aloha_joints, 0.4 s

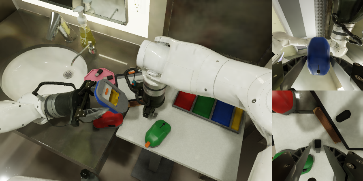R joints 22 -72 -37 -81 68 56 45, 461 -57 30, 0 1 -100, 97 -25 0, 32. L joints 6 -27 32 -93 65 47 78, 359 63 250, 0 -90 44, 100 0 0, 62. Camera 85 -56 705, 56 8 -83, 15 -99 0
[0.111, -0.471, 0.551, -1.624, 1.138, 0.829, 1.358, 0.72, 0.386, -1.264, -0.642, -1.413, 1.181, 0.973, 0.784, 0.37]

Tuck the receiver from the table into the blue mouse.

[0.111, -0.471, 0.551, -1.624, 1.138, 0.829, 1.358, 0.24, 0.422, -1.315, -0.751, -1.404, 1.298, 0.890, 0.727, 0.38]
